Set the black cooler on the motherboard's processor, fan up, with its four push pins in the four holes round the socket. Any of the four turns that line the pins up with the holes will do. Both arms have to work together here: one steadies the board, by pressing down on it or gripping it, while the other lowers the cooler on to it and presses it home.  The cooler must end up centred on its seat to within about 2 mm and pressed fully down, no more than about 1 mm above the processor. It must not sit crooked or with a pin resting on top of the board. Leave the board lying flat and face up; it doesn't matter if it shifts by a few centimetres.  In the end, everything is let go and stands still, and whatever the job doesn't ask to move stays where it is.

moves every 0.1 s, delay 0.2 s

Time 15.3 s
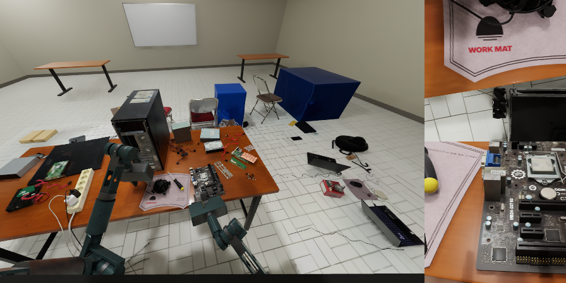C539 R490669351470545584594501534062e574640230 L419652355499598521600500502061e414636276 E500539

B520498495
B520498495
B520498496
B519498496
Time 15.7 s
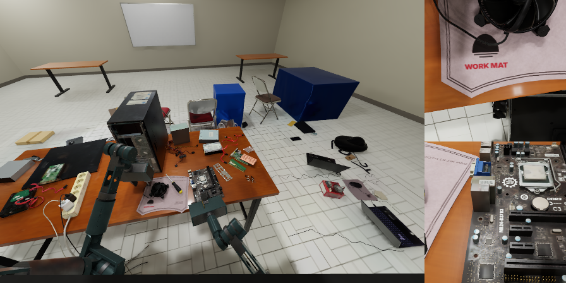C539 R490669351470545584594501534062e574640230 L419652355499598521600500502061e414636276 E500539

B519498496
B519498495
B519498495
B520498495
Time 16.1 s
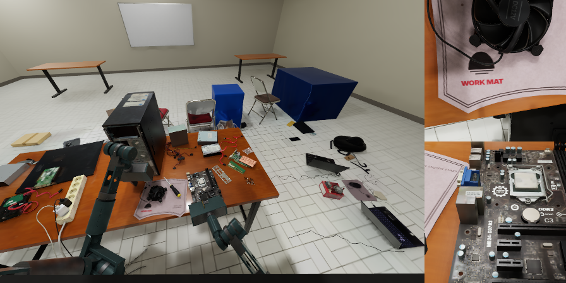C539 R490669351470545584594501534062e574640230 L419652355499598521600500502061e414636276 E500539

B520498495
B520498496
B520498496
B519498496
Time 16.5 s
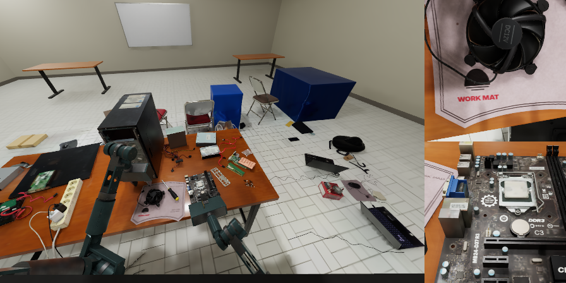C539 R490669351470545584594501534062e574640230 L419652355499598521600500502061e414636276 E500539

B519498495
B519498495
B520498496
B515499497
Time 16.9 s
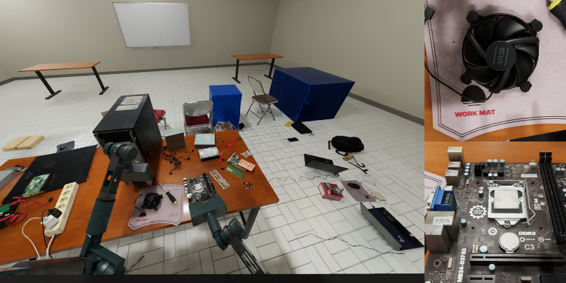C539 R490669351470545584594501534062e574640230 L419652355499598521600500502061e414636276 E500539

B510499498
B505499499
hold
hold
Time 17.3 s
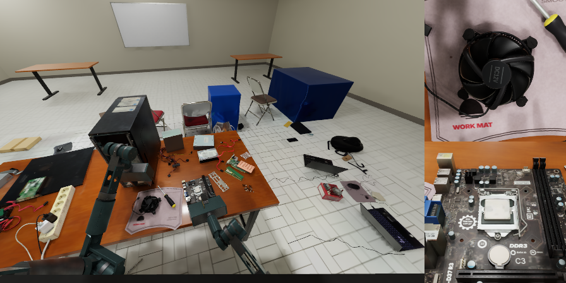C539 R490669351470545584594501534062e574640230 L419652355499598521600500502061e414636276 E500539

hold
R500502501500500500460 L501504498499502500460
R500504502500500500460 L502508495498504500460
R501506503501500501461e511504512 L502511494497505501480
R500507503502500501475e513505514 L501512493496506501494e483502498
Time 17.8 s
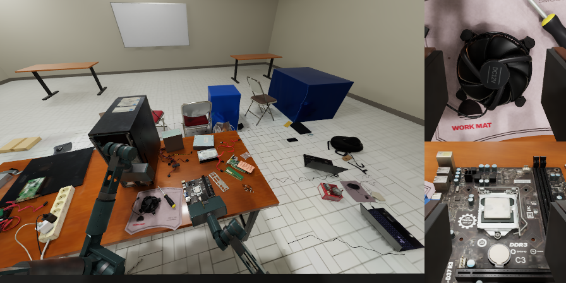C539 R490670351469545584594501534026e575640231 L420653355500598520600500499026e413637276 E500539

R500507503 L501513493496507501500e480502498
R500505502 L499510495498505501500
R500506503502500501500 L501509494498506501500
R500509504503500501500e509503511 L501511493496508501500
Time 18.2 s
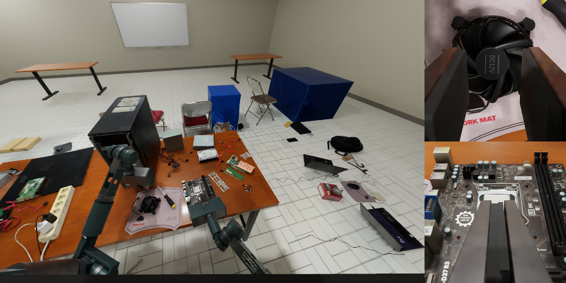C539 R490673352469544584594501534000e578641234 L421658352501599515599501490021e409637275 E500539

R500512503502500501500e510503514 L501513493496508501500
R500507504503500500500 L501510494497507501500
R500508503502500500500 L501510494497507501500e489500499
R500510503502500501500e505501508 L500511494496507501500e488500500
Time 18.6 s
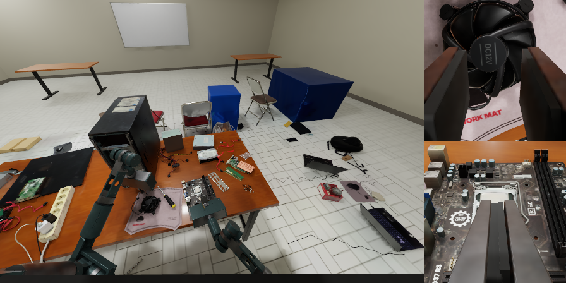C539 R490677354469539587594501534000e580642237 L422662349501599510598501478021e406638274 E500539

R500510503e506501510 L499511494496507501500
R500508503502500500500 L500510495497506501500
R500505502 L500507496498504500500
R500504500e506501508 L500506497499503500500
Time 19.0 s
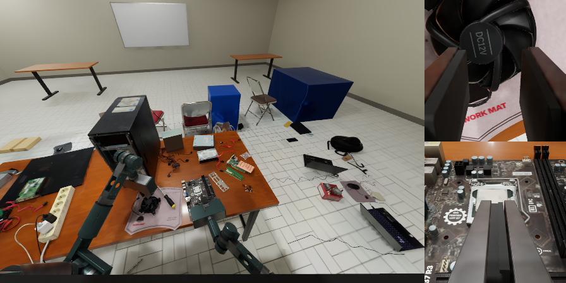C539 R490681355469536588594501533000e581642239 L422667347500600505595501468021e403638273 E500539

R500504500501500500500e507501510 L500507497499503501500
R499503502 L499507496498503501500
R500504500 L499507497499503500500
R500503500 L500506498499502500500
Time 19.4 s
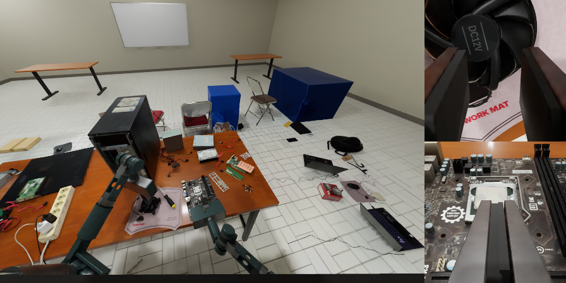C539 R490682355469536588594501533000e581642241 L422670346500600502593501464021e402638272 E500539

R500503500 L500505497499502500500
R500503500e507501509 L500505498499502500500
R500502500e508501511 L499505498499502501500
R500502501501499500500 L499504498
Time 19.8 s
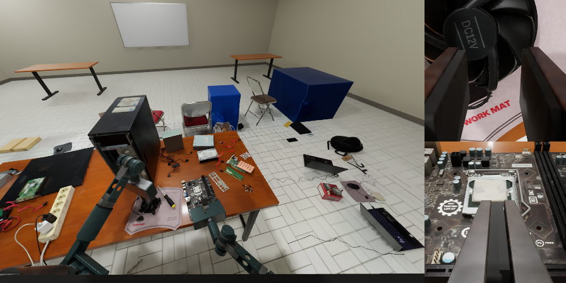C539 R490683355469536588594501533000e582642242 L422672345500600501592500461021e401639271 E500539

L500503498499501500500
L500503499
R500501500 L499503499
R500502500e504500508 L499503498
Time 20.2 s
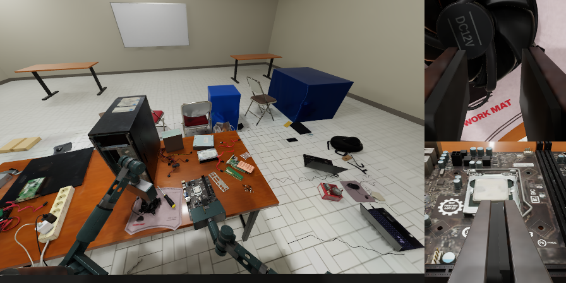C539 R490684355468535588594501534000e584642245 L422674344500600500591500459021e401639271 E500539

Re505500509 L499504498
R500501501 L499504499
L500504499e505502496
R500502500 L500504498e505502495
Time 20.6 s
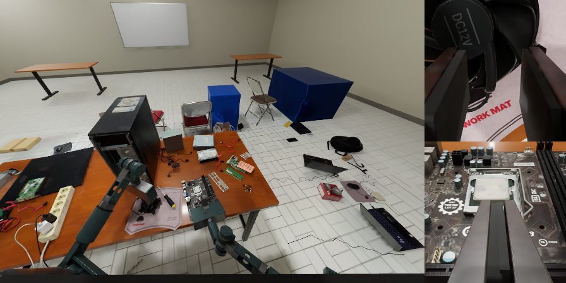C539 R490684355468535588594501534000e585642247 L422675343500600500591500459021e400639270 E500539

L500504498
L499503499
Re504500507
Re504500507
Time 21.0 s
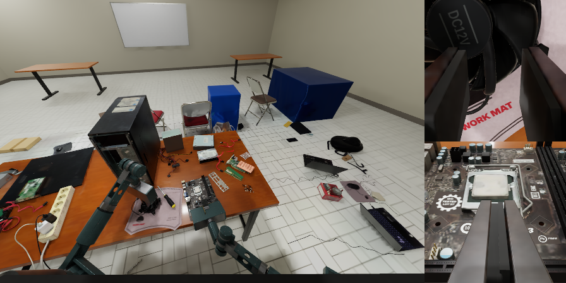C539 R490685355468535588594501534000e585642247 L422676343500600500591500458021e401640269 E500539

hold
hold
hold
hold
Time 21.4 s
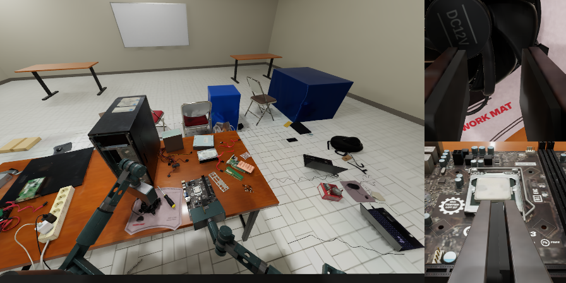C539 R490685355468535588594501534000e585642248 L422676343500600500591500458021e401640268 E500539

R500504500 L498503498
R500507501 L497505496
R500505501 L497504497
R500504501 L497503497
R500505500 L497503497
R500505500 L497504497
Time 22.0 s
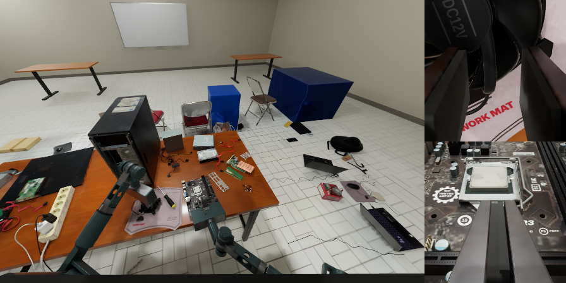C539 R490688355468535588594501534000e585642249 L421678341500600500591500458021e400640267 E500539

R500504501e503499509 L497503497
R500503501e504499510 L498502498
R500501501 L499503499
R500502500 L499503498
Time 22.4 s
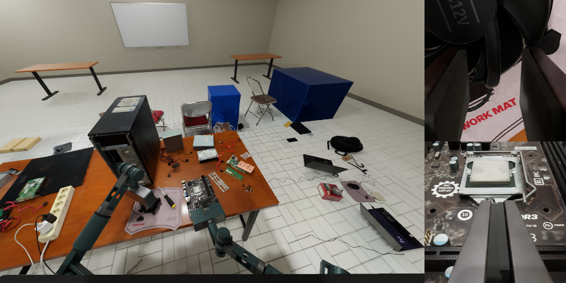C539 R490689356468535588594501534000e585642251 L420680340500600500591500458021e400641265 E500539

R500502500 L498503498
L498504498
R500502500 L499503498e505502496
L499502499e506502497
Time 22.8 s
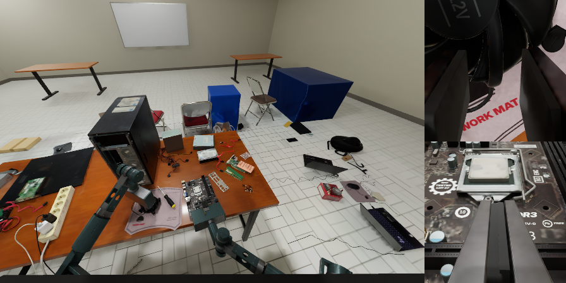C539 R490690356468535588594501534000e585641252 L419681340500600500591500458021e399641264 E500539

R500502500e503499507 L500503500
R500503500e503499508 L500503499
R500504500 L500503499
R500503500 L500503500
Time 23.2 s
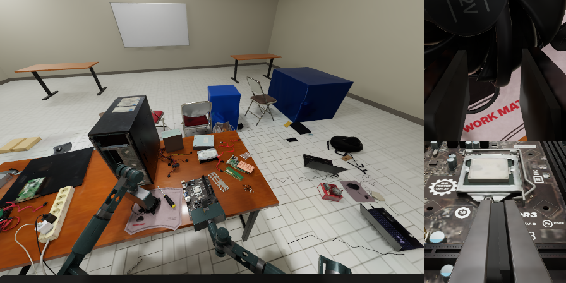C539 R489690357468534588594501534000e585641253 L419682339499600500591500458021e400642263 E500539

R500504500 L500503500
R500503499 L500502500
R501502499 L500501500500500500480
R501502500 L500500500500500500480
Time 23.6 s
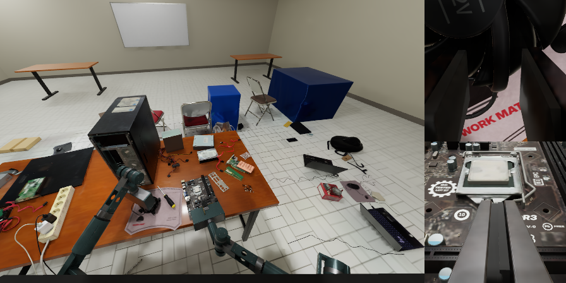C539 R489690357468533589594500534000e585641254 L419683339500600500591500458021e400642263 E500539

R501502500 L500500500500499500495
L500500500500499500495
R501502499 L500500500500500500495
R500502499
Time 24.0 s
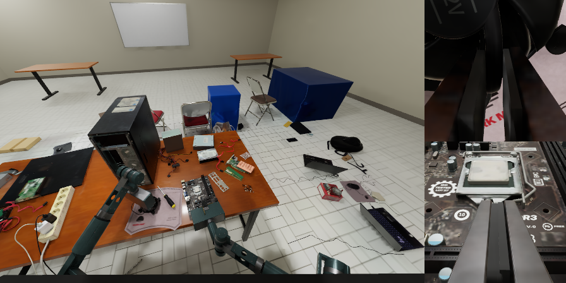C539 R489690357467533588594501534000e585641254 L419683340500600500591500458006e400642263 E500539

hold
R501502499
R501502499
hold
R501502500
R501502500
hold
R501502499
R501502499
hold
R501502499
hold
L500494500
L500488500
L500486501
L500486501
L500486501
R500502500 L500486501
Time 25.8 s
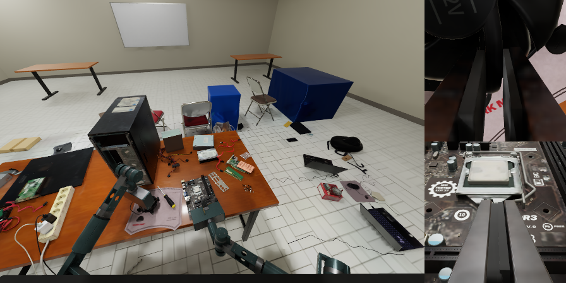C539 R489690357467533588594501534000e585641254 L418679339499600499591500458006e401641264 E500539

L500485501
L501486501
R501502499 L500485501
R501502499 L500490501
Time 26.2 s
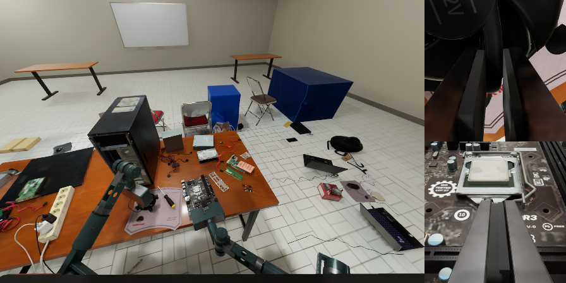C539 R489690357468533589594500534000e585641254 L418673339499600499591500458006e401640267 E500539

L500497501
hold
hold
hold
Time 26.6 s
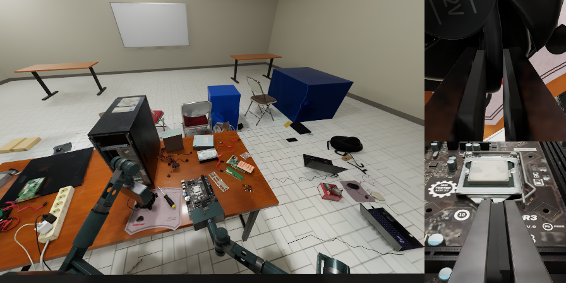C539 R489690357467533589594501534000e585641254 L418670339499600499591500458006e402640269 E500539

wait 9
L504500502e501499502
R501502499 L516500508500498499495e505497508
L530500516500496497495e509494516
L543499523500496497495e513490524
L552499525499494497495e517486529
L560496526499493497495e520482533
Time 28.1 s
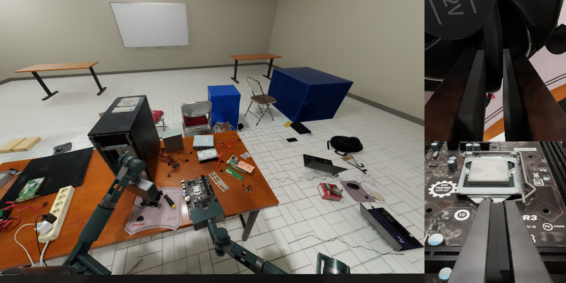C539 R489690357467533589594501534000e585641254 L430671345503600499593497464006e405637275 E500539

L564494525499492498495e522478536
L566492525499491499495e524473537
L561491521498490501495e524470536
L556490517499489502495e524469533
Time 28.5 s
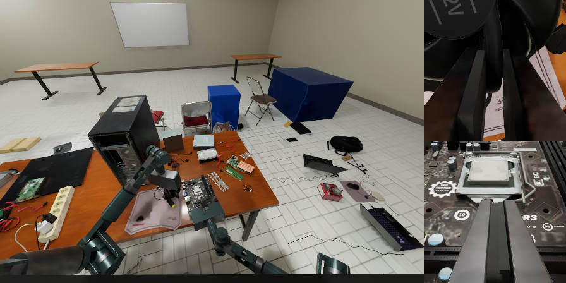C539 R489690357467533589594501534000e585641254 L457669356507600498597493477006e414628288 E500539

L550490516500488503495e523468529
L541491513500488504495e521469525
L534490512501489504495e519471521
L526491510502491503495e515476516
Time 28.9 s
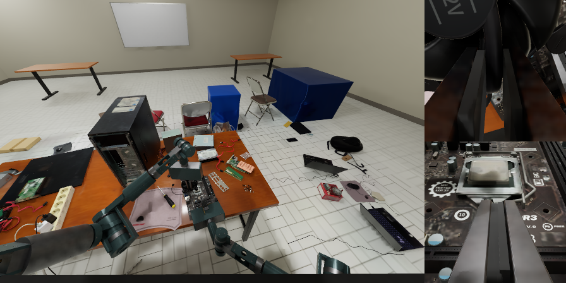C539 R489690357467533588594501534000e585641254 L479666362503600497600496495006e423616301 E500539

L518493507502493502495e510482511
L508496504501496502495e506489506
L502499502e503496502
hold
